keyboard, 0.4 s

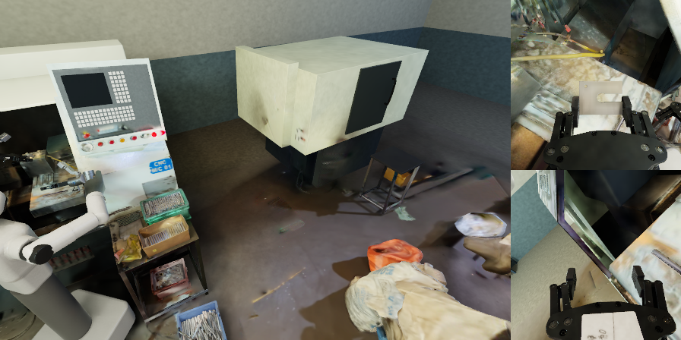R -1244 991 1147, -97 16 -18, -6 53 84, 66. L -1362 845 1245, 40 59 70, 86 1 -50, 50. Camera 1383, 0 60 80, 100 0 0

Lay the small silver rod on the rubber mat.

R> a23 f26 w29 i10 e3 l12 L> x43
